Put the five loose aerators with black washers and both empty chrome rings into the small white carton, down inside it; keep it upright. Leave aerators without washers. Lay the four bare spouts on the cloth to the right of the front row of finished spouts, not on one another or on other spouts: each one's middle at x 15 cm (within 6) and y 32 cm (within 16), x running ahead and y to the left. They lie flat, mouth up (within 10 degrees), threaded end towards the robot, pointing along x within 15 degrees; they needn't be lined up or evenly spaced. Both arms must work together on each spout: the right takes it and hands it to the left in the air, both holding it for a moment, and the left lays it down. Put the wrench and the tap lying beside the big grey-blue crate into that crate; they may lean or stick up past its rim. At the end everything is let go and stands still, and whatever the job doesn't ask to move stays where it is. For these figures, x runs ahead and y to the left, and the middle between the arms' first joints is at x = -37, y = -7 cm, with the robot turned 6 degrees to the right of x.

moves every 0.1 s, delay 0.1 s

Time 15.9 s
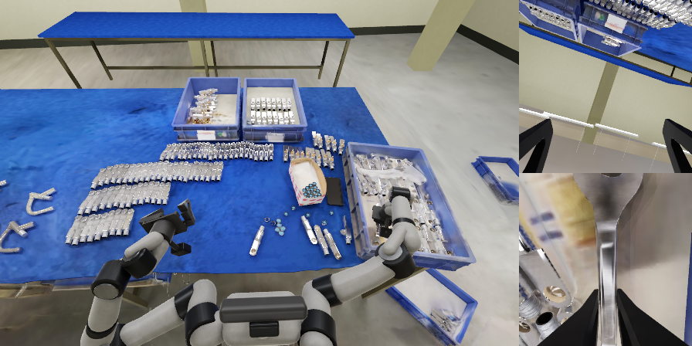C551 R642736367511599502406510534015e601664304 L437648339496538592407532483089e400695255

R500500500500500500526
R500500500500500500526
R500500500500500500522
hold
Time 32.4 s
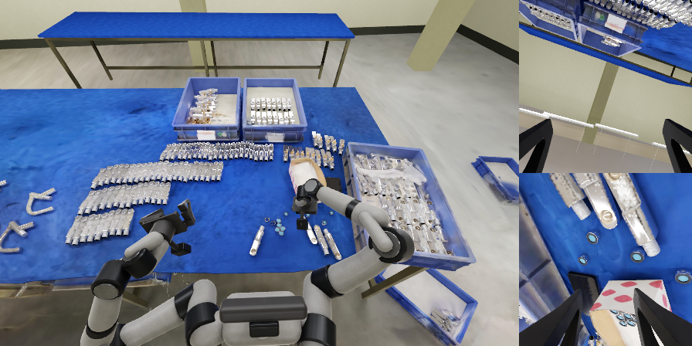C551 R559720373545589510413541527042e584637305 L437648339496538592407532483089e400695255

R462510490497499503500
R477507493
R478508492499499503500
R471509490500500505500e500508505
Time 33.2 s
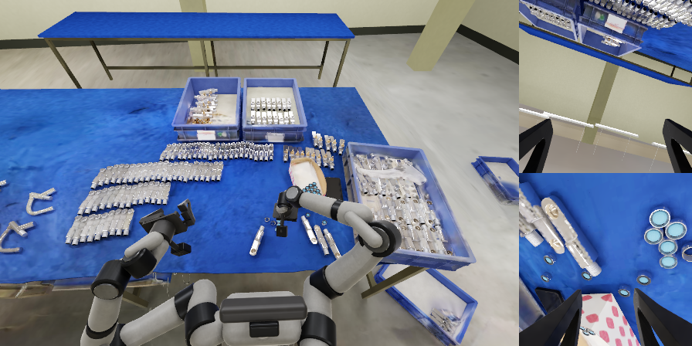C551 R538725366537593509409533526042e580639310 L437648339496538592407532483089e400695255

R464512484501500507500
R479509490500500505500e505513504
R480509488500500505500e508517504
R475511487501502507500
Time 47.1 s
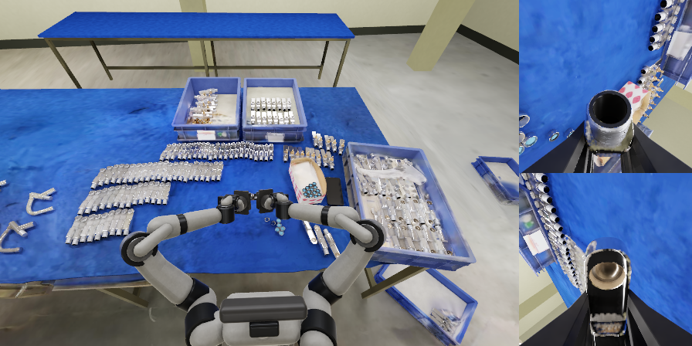C551 R500719394461563567502573432028e580651317 L490717392529564571498426568029e417653307

L500500499500500500472
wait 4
R500500501500500500516
R500500501500500500516
R500499501500500500516
L499499502
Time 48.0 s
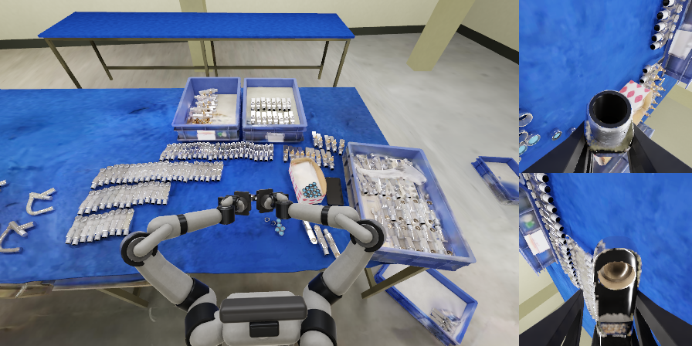C551 R500719395461563567501573432042e581651317 L491718391529565570499427568029e417653307

L499499502
L499499502
hold
R509494492 L485498499
R518487484 L470497498500498499490
R516489487 L474496499
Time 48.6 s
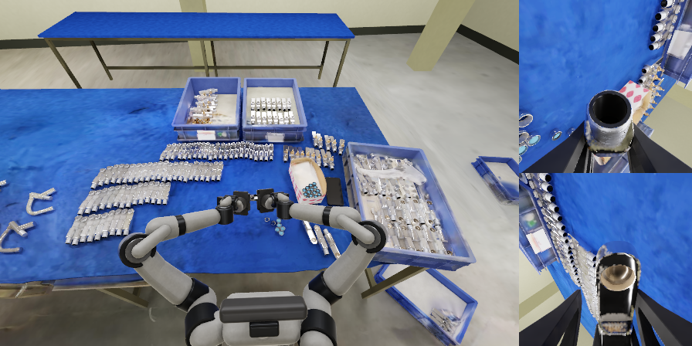C551 R502715392460562567502574433043e583651315 L485717390529564571498426568029e415654305

R519496490496505502500 L475498502499494496490
R523502488492507504500 L472499503498492495490
R524502487491508505500 L466501504497490494490
R522504490491509506500 L465504505496488494490
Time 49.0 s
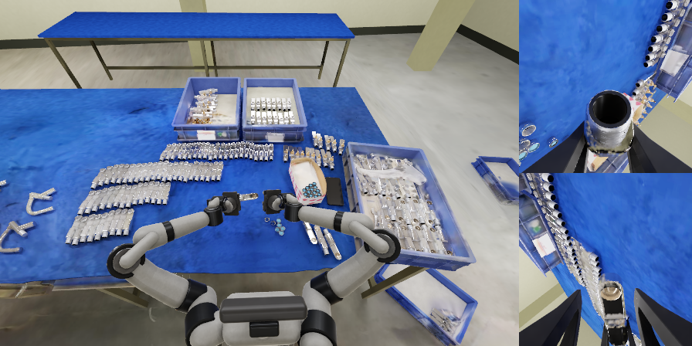C551 R510713389461564567493570429043e590652309 L475718390526565572486429569029e408658299

R521507490489509507500 L463506505496486493490
R518509492490508505500 L470505504496488494490
R517509492491508505500 L468504506497487494490
R518510490489509507500e512516491 L465506506496486493490
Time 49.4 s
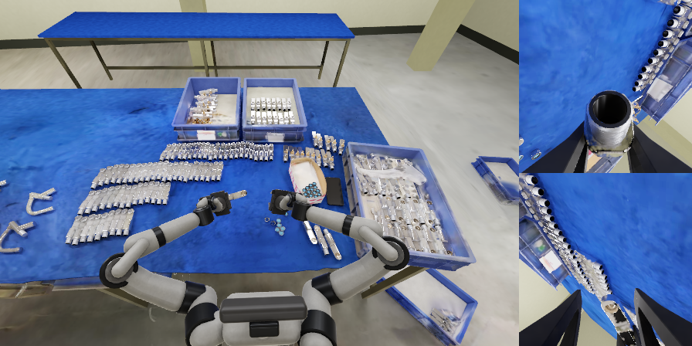C551 R516713388463567564482562424043e594655305 L465719391521566572472434569029e404662295

R517510491490508506500e511516492 L468504506497488494490
R516510492490508507500 L467505505497488493490
R517506492490509508500 L465506503496486492490
R516506493491508506500 L468504504497488494490e494505491
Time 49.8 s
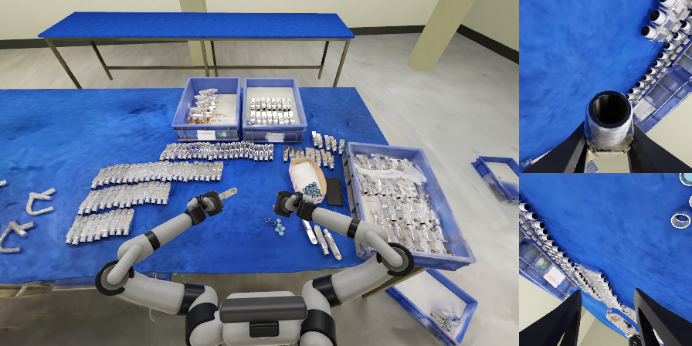C551 R523715385464572559467550420043e598659302 L451721393515568572452441565029e401667290

R516508492490508506500 L469506503497488494490e495504492
R519510491488510507500 L467503502497487493490
R517509493490508506500 L472499504498488494490
R517509492491508507500 L469502502498487494490
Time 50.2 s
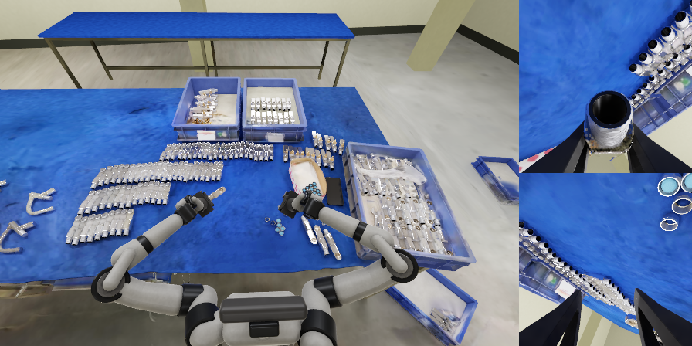C551 R529716384464575556455538419043e601663299 L439723393509570570437449559029e399670287

R519511489489510508500 L466506499496486493490
R518511490490508506500 L469506499497488494490
R518510489490508506500 L469506497497488494490
R522511486489510507500 L468507495496487493490
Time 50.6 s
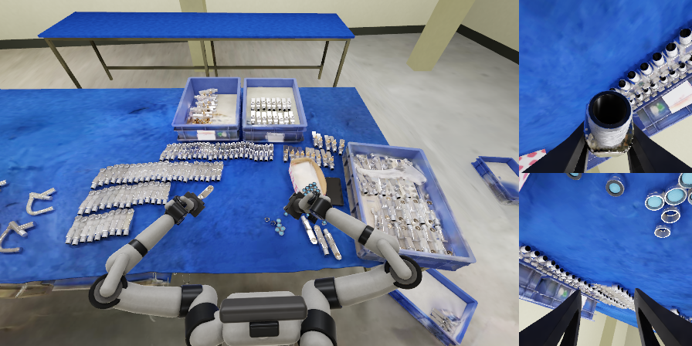C551 R535718382464578551444526422043e604667295 L429725391505573568425458550029e397674283

R519511488490509506500 L470506497497488494490
R520511486490509505500 L470508495497488494490
R524513482489510505500 L468510491496487493490
R521511484491509505500 L470507493497488494490
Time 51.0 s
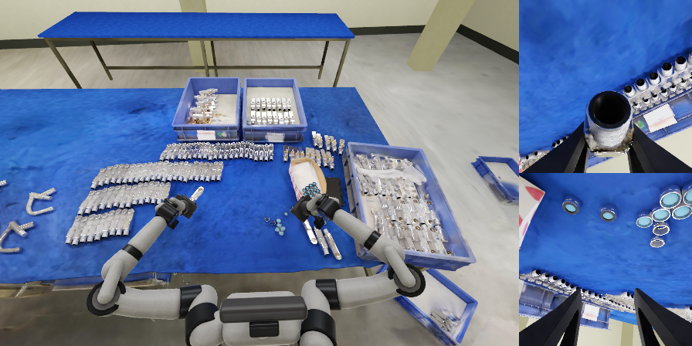C551 R543721378465581547434514426043e607671291 L419727389501575566415466540029e396677280

R521511483491508505500 L472508492496488494490
R525514479490510504500 L471509490496487493490
R524515480490509504500 L471507492497488494490
R523515480491509504500 L473507491497489494490
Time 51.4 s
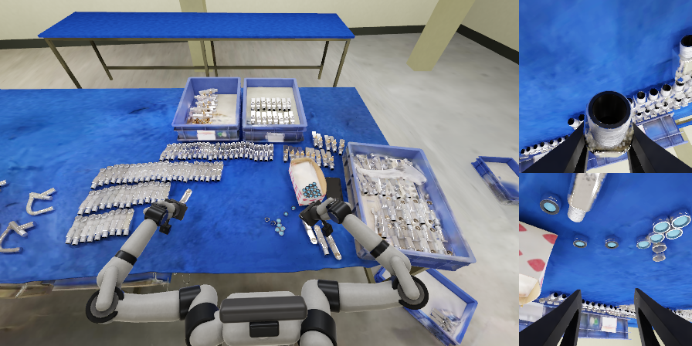C551 R554724372467584542423502436043e610679284 L406730385497578562406477525029e395681276

R526515477491509503500 L474508489496489494490
R527516475490510503500 L471508489496488494490
R526515476491509502500 L471508489496488493490
R527513477492509501500 L472507489497488493490
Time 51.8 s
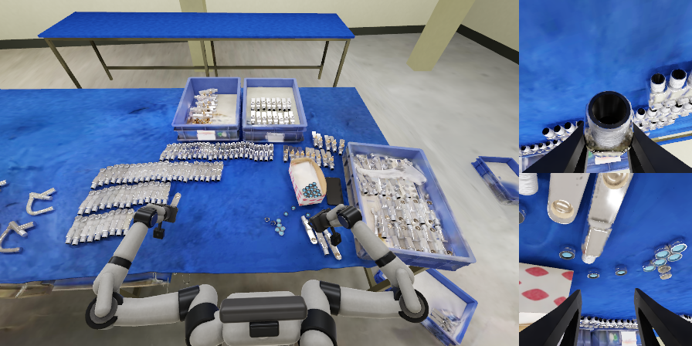C551 R564729366470588537417494445043e611686278 L397733381495582558402485513029e395684274

R527514476492509501500 L471507489497488494490
R528515476493509501500 L472509489496488494490
R528515475493509500500 L472511489496488494490
R525514475493508500500 L475510490497489494490
